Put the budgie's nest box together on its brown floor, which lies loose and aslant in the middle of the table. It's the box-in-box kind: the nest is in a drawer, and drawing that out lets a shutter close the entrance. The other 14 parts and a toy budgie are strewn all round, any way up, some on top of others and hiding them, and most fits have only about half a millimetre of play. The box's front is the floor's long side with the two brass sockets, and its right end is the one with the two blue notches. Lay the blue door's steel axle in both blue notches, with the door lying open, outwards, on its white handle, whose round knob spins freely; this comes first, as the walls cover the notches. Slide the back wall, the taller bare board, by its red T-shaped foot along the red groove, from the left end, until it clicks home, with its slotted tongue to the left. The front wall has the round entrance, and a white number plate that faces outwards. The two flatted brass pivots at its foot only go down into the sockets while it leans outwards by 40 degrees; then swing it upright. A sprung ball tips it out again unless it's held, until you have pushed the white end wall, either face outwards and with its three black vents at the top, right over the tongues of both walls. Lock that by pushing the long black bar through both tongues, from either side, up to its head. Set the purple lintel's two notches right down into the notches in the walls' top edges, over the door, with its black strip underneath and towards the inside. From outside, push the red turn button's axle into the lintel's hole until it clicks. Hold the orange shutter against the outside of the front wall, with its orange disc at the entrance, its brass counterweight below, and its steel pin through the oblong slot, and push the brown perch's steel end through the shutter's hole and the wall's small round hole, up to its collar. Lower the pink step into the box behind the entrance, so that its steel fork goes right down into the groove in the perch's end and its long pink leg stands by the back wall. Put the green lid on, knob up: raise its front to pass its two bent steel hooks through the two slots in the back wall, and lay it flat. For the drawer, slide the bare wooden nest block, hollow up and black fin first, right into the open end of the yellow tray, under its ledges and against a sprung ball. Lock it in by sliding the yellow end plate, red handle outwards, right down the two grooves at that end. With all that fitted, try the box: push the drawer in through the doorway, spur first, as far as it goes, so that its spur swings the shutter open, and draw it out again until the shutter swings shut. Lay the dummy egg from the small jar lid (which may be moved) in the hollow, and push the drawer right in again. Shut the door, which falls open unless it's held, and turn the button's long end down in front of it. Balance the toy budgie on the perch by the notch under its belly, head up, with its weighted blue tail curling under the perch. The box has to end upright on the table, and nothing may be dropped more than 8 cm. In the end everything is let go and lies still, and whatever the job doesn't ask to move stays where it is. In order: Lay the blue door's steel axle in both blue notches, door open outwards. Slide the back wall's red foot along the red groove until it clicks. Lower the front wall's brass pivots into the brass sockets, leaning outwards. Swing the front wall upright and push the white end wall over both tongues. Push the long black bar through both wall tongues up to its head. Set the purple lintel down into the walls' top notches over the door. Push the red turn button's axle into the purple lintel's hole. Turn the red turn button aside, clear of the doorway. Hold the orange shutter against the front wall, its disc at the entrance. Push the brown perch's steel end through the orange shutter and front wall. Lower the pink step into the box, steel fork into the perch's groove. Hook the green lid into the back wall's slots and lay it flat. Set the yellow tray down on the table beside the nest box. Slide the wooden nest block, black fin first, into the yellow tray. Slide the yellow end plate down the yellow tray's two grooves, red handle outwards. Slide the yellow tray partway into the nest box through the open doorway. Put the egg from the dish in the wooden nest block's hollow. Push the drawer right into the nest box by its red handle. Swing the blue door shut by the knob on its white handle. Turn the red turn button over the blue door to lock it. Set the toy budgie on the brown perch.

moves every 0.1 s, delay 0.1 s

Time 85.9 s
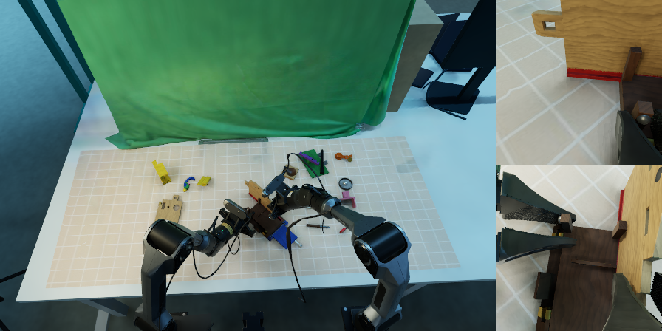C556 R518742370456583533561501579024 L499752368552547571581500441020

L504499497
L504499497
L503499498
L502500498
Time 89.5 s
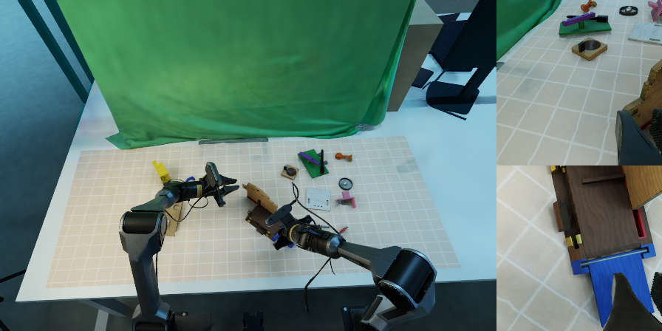C556 R529744346483587546577483561024 L487737388585539535535507407020

R497505489504498502500 L489524516498502505500
R496506489503498502500 L497518512498501503500
R496507489502497502500 L504514509498500503500
R496508488501497502500 L507512510498500503500
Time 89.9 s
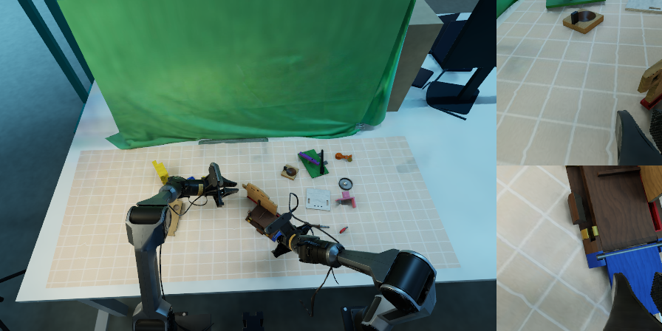C556 R527746342480585549577483561024 L486747390585546527528506404020

R496509489501497501500 L509510507498499502500
R496510490500497501500 L506507508499498502500
R497511492 L504505509499497502500
R499510493 L501503510500497502500
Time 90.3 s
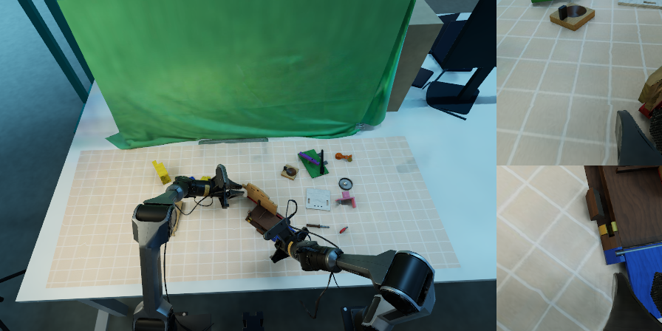C556 R525748339476584549576485563024 L492750389585547523524504403020

R500510496499498499500 L497501511500496502500
R500510498 L494500511500496502500
R500511499 L493499512500495502500
R500511500499499498500 L492499512500496501500
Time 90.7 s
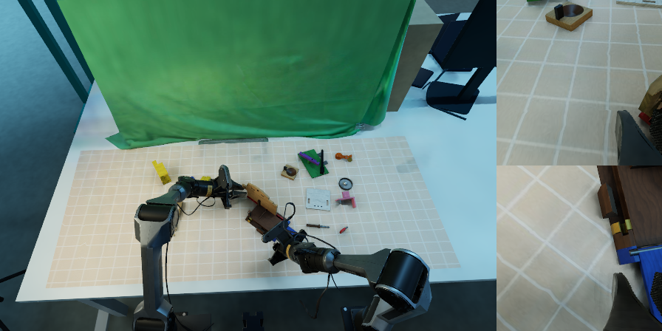C556 R523750338474584548576487564024 L493751389585548522523504403020

R501508500 L492499511500496501500
R502505500 L493499509500497501500
R502502500 L495500507
R502501501 L496499505
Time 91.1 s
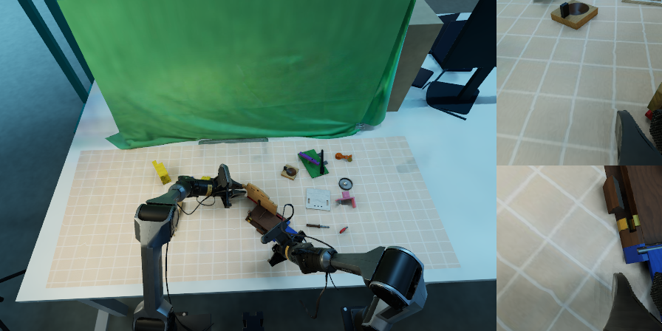C556 R523752338475585547576487564024 L493751390584548523524504403020

R502501501 L498499503
R502501501 L499499502
R502501500
hold
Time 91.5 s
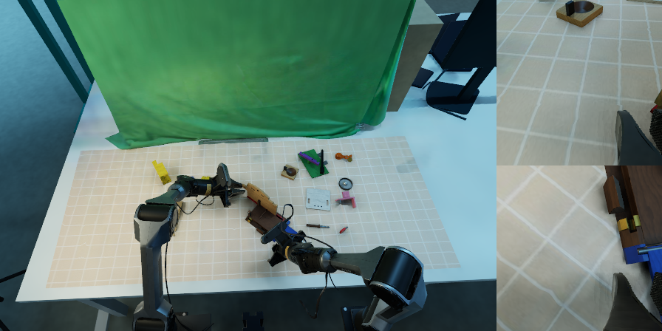C556 R523753338475585547575486565024 L492751391584549525526505404020

R502501500
hold
hold
R502505502499497498477 L502501497500497500481
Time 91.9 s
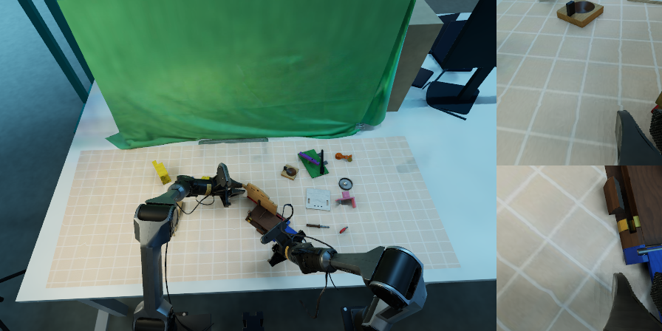C556 R523753338475584547575486565024 L492751391584548525526505404020

R503509504499494497477 L504503494500494500481
R504511506499493496491 L505504492499493500494
R503511506499492496500 L507503490500494501500
R501507506499495497500 L509500491501497501500
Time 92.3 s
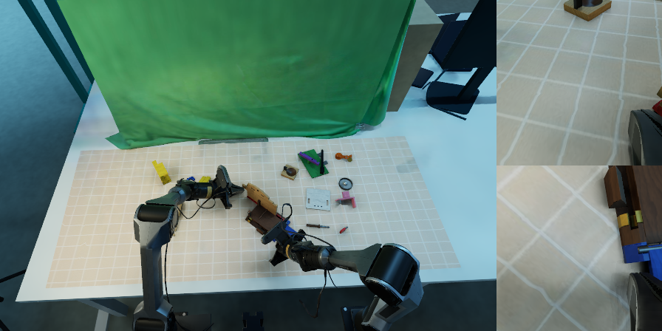C556 R524755339476586545572485568000 L491753391582549530533502405000

R498503506500497499500 L509498491
R496499505 L510497490
R496498504 L511497489
R497498503 L509497491
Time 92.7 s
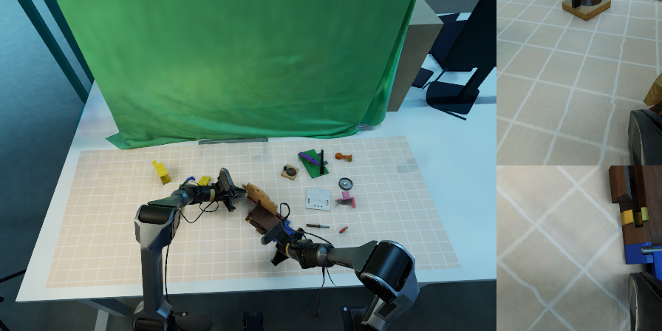C556 R524757340476587544568483571000 L494753389581549533536503407000

R498498503 L509497491
R498498503 L508498491
R498498503 L509498490
R498498502 L510498489
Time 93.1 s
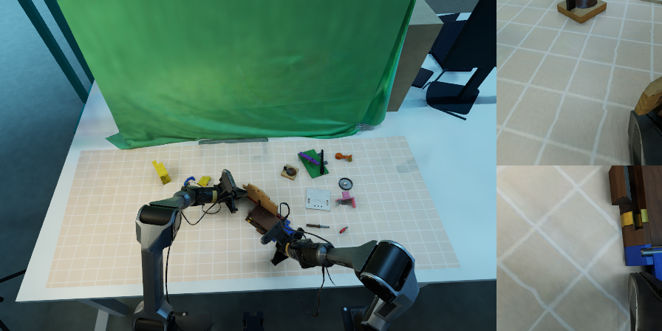C556 R524757340476587544568483571000 L496753387581549533537503407000

R499499501 L510497489
L510497488
L508498490
L506498492
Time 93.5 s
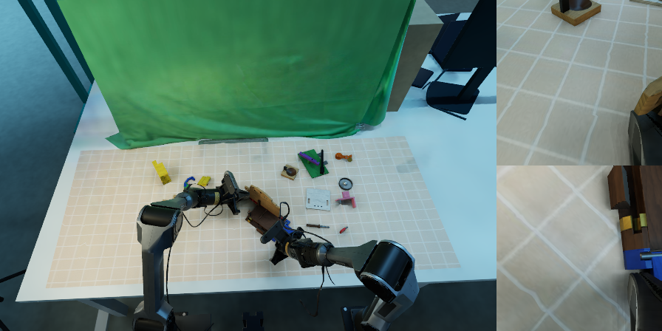C556 R524757341475586544568483571000 L498753386580549533537503407000

L504498494
L504498495
L504498494
L503498495
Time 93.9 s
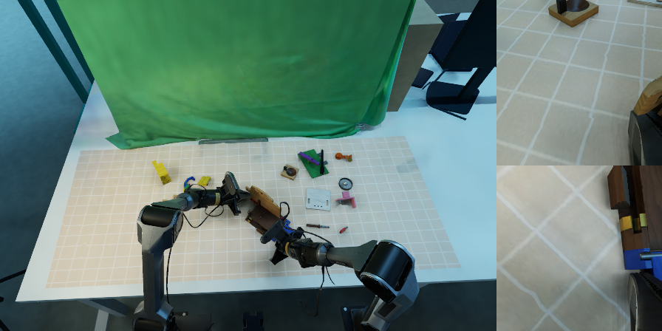C556 R524757341475586544568483571000 L499753385581549533536503407000

L502499497
hold
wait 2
L505500495500501498500
L510500492501501497500
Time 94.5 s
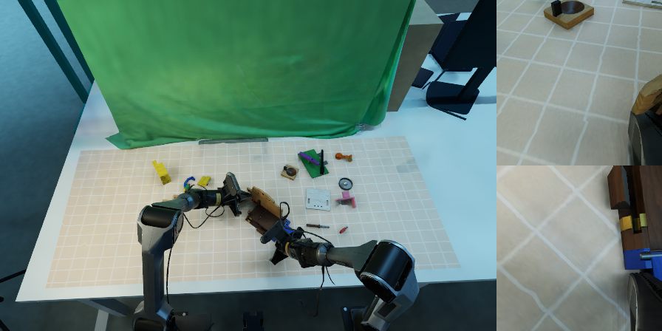C556 R524757341475586544568483571000 L499753384581549532535504406000

L510500492501502496500
L511498493501501496500
L509498494501501497500
L507499495
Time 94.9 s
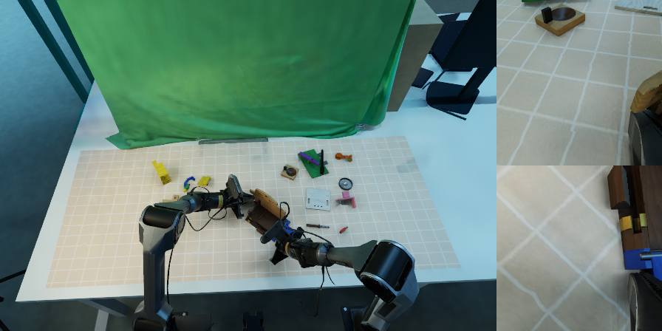C556 R524757341475586544568483571000 L502753382582547532534505406000

L506499495
L506499495
L507499494
L507499494
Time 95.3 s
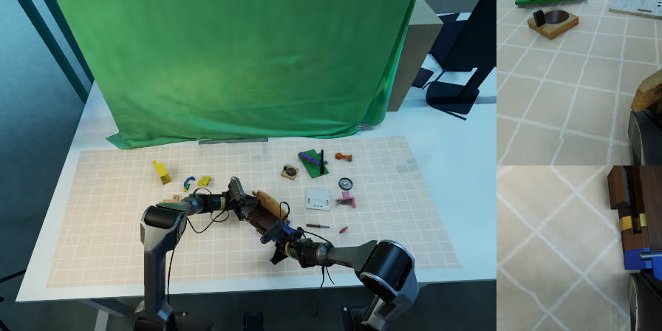C556 R524757341475586544568483571000 L504753380583546532534505406000

L506499496
L505499496
L504499496
L504500496
